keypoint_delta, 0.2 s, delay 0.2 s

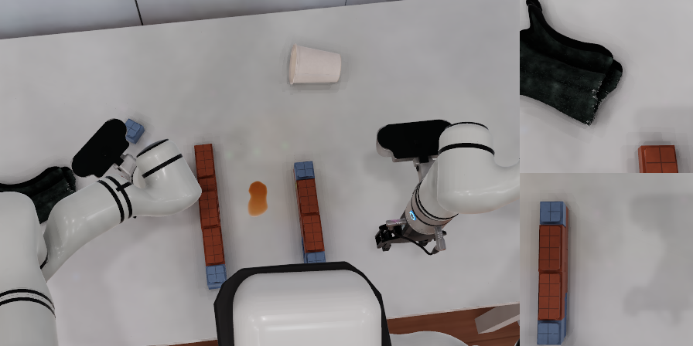R 214 1009 272, 0 100 0, 99 0 14, 46. L -216 1127 387, -30 93 23, 61 0 79, 47. Camera 1162, 0 94 35, 100 0 0

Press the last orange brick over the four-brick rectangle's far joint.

R500500500495500500504500501 L497509503498500495503500503
